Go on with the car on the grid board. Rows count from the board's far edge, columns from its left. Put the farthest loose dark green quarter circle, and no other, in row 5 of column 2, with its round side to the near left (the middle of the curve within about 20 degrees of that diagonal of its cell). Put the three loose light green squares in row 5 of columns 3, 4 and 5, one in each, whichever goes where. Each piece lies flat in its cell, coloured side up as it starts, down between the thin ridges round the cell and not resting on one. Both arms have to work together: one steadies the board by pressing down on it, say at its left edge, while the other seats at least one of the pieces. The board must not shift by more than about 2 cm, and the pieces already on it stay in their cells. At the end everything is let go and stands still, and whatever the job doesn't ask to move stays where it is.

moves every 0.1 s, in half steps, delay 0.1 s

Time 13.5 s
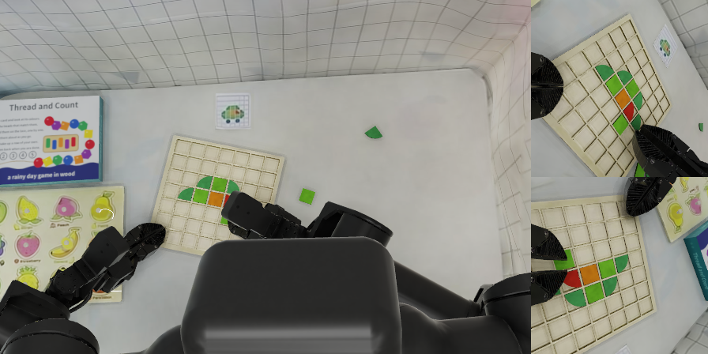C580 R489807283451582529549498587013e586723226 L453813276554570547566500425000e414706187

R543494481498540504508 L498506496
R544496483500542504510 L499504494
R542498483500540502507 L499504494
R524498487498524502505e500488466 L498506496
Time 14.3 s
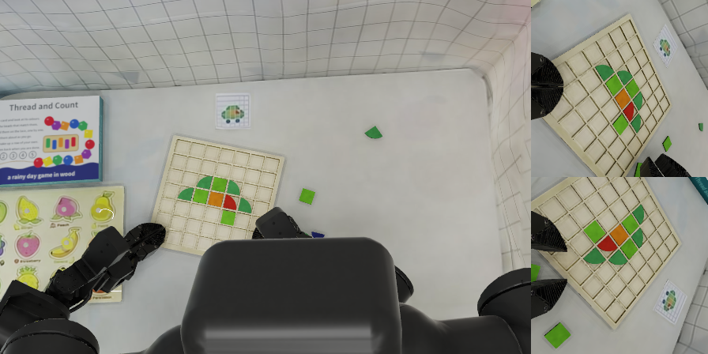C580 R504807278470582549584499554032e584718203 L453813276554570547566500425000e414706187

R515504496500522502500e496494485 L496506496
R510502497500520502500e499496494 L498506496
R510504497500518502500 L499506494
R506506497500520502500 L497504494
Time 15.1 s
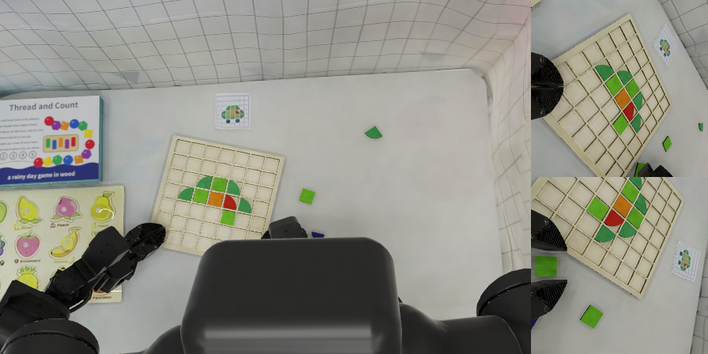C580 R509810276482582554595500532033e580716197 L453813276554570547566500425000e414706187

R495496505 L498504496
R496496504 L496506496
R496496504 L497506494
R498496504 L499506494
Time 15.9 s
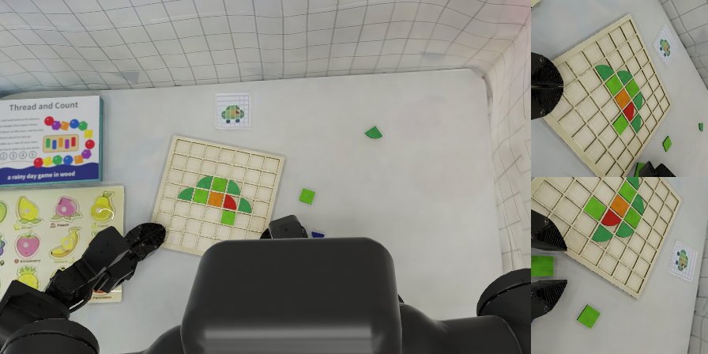C580 R509810277481582554595500532033e580716198 L453813276554570547566500425000e414706187

L498504496
R500506502 L498504496
R502512502 L499506494
R502516502500502498500 L497506494
R502514502e509510523 L496504496
R502512504e517510528 L498504496
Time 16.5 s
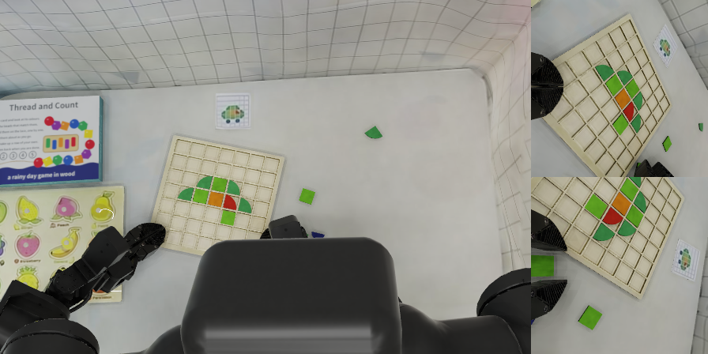C580 R508812277482582554595500531033e580717199 L453813276554570547566500425000e414706187

R502510504 L499506494
R500510498 L499506494
R502508496 L496504496
R502506496500500500482e511502511 L496504496
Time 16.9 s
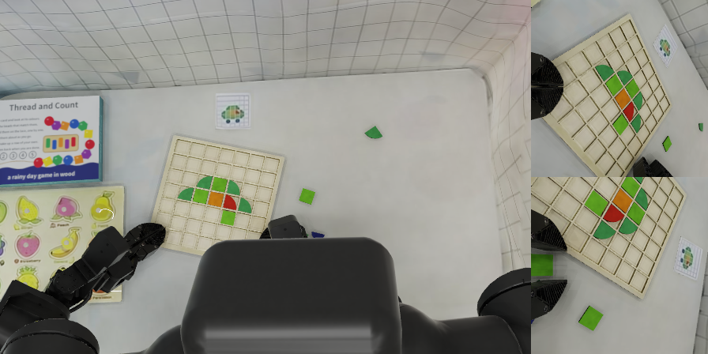C580 R509813278482582555595500531033e582718202 L453813276554570547566500425000e414706187

R502504498500500500482e511502511 L499506494
R502504498500498500486 L499506494
R504504498500500498494 L498504496
R504504496498500498494 L498504496
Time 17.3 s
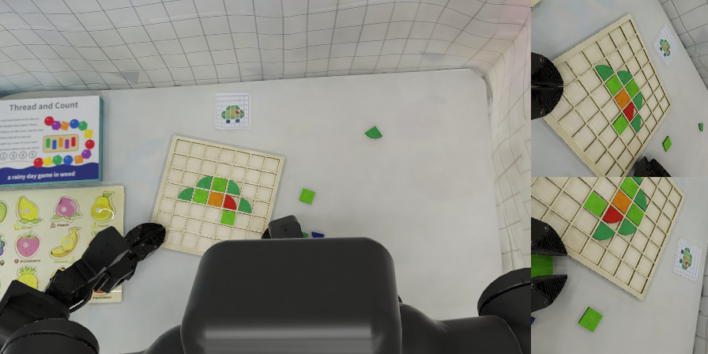C580 R508813278482581555595500531021e583718203 L453813276554570547566500425000e414706187

R502504496498500500494 L497506494
R502504496498500500504 L497506494
R502504498 L498504496
R504504498 L498504496
R504504496 L499506494
R502504496 L499506494
R502504498 L496504496
R504504498 L496504496
R504504496 L499506494
R502498496 L499506494
R502494498 L498504496
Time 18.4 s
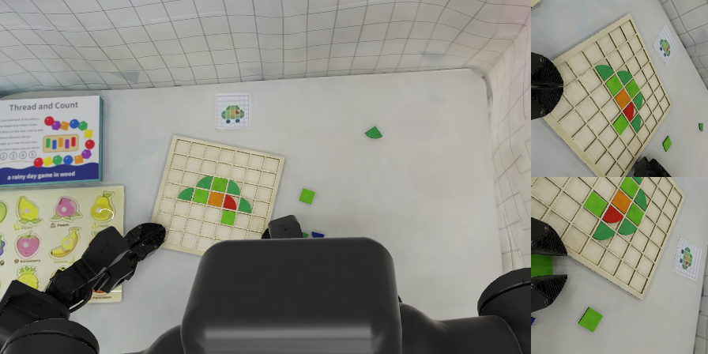C580 R508813278482582555595500531021e583718204 L453813276554570547566500425000e414706187

R498486500500490500500 L498504496
R492478503502480500500e537502529 L497506494
R477474509502468500500e539506547 L497506494
R462474516502462500500 L498504496
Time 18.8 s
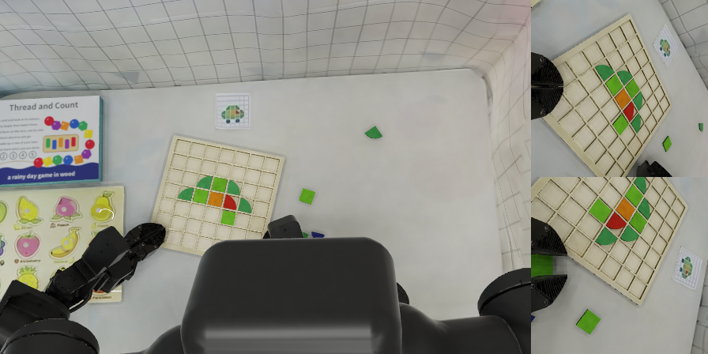C580 R507811277476583551590500544021e587719208 L453813276554570547566500425000e414706187

R447476522502460500500 L498504496
R441480521502460500500 L499506494
R435482525504460502500 L497506494
R432486526504460500500 L496504496
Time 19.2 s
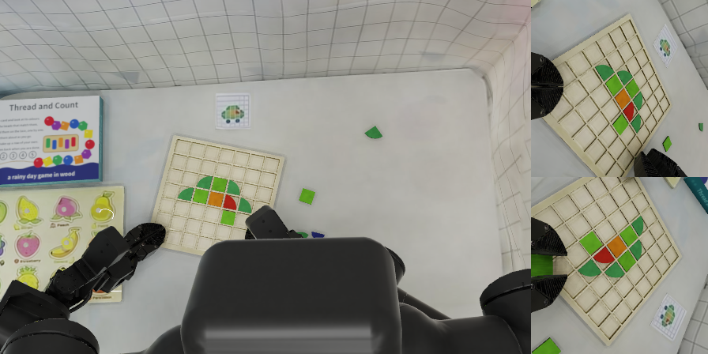C580 R497808279463582543576501564021e589721219 L453813276554570547566500425000e414706187

R432494526502460500500 L498504496
R432496526502462500500 L499506494
R459498521504476498500 L499506494
R464500516502478500500 L496504496
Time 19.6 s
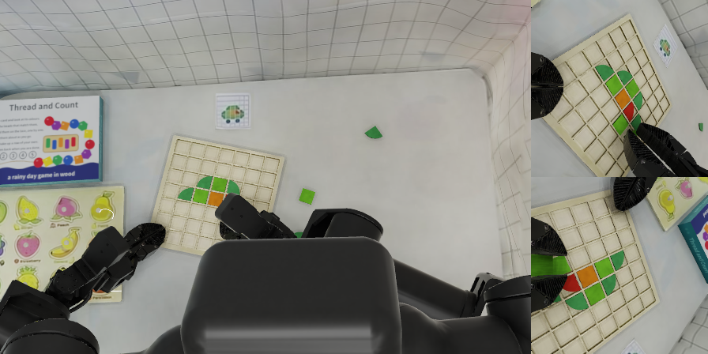C580 R484807283453582533557500582021e586724233 L453813276554570547566500425000e414706187

R463506508500474500500 L498504496
R464502518502476500500 L499506494
R470506513502476500500 L499506494
R477508509502478498500 L496504496
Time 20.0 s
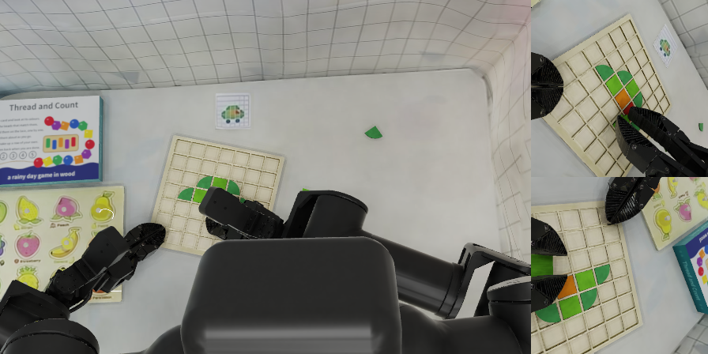C580 R477808284448582524543501590021e583724243 L453813276554570547566500425000e414706187

R481506510502482498500 L496504496
R481504508502484500500 L499506494
R487504507502488500500 L499506494
R489506505502488500500 L498504496
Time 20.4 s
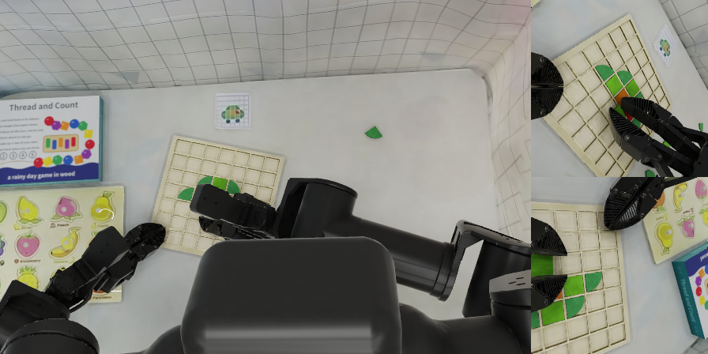C580 R474810285446582517531500595021e580723250 L453813276554570547566500425000e414706187

R490508503502486502500 L498504496
R491512505502486500500 L497506494
R498508504500490500500 L497506494
R498502504 L498504496
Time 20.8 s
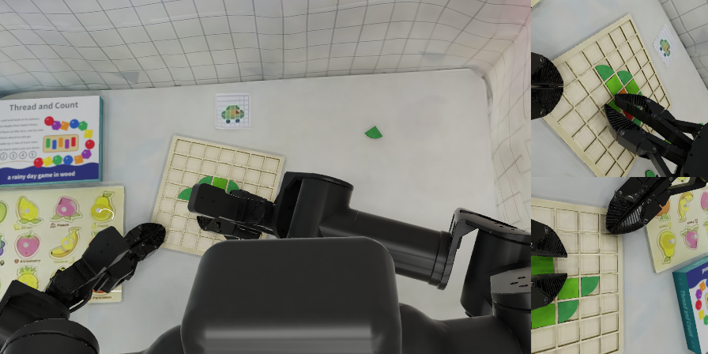C580 R472812286444582513523500597017e579723254 L453813276554570547566500425000e414706187

L498504496
L499506494
L499506494
L496504496
L496504496
L499506494
L499506494
R500500500500500500490 L498504496
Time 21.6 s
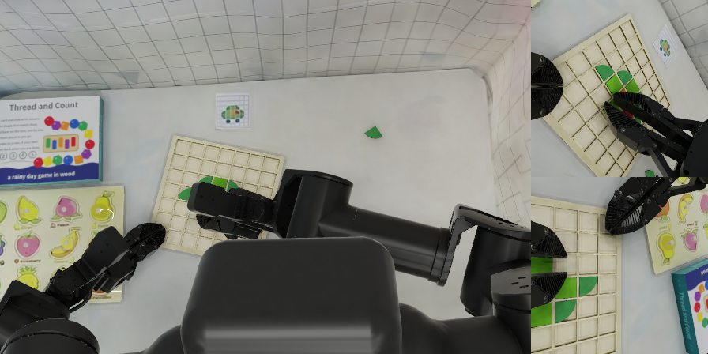C580 R472812286444582512521500598015e579722255 L453813276554570547566500425000e414706187

R498500500 L498504496
L497506494
R498500500500500500505 L497506494
R500502500500500500508 L498504496
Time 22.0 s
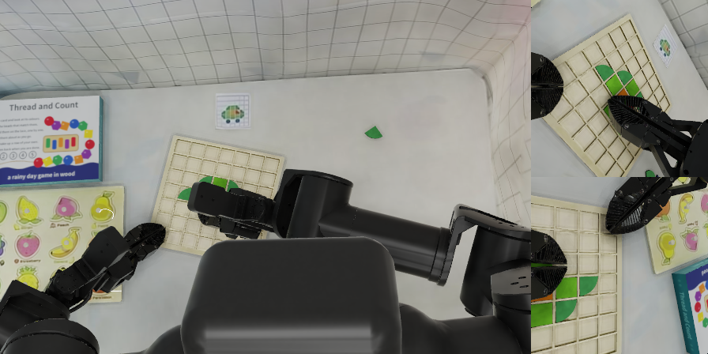C580 R472812286444582512521500598002e579722255 L453813276554570547566500425000e414706187

R502504498500500500507 L498504496
R502504498 L499506494
R502504498 L499506494
R502504498 L496504496
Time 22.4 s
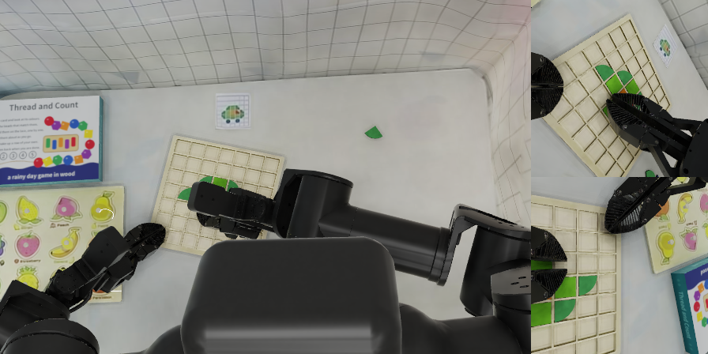C580 R472812286444582512521500598008e579722255 L453813276554570547566500425000e414706187

R502504498 L496504496
R502502498 L499506494
R502502498 L499506494
L498504496
L498504496
L497506494
R502490498 L497506494
R502478498 L498504496
R500466502502502500527 L498504496
R493456505502502502527 L499506494
